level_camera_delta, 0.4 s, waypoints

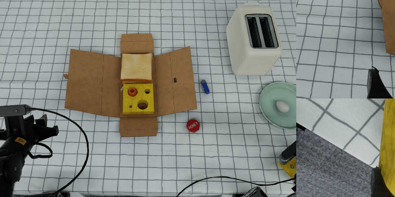R 455 793 74, 7 99 -13, 81 2 58, 23. L -305 665 223, -5 70 71, 100 0 7, 28. Camera 857, 0 92 39, 100 0 0

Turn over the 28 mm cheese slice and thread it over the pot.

R500494503502500500477 L500499500500500500501
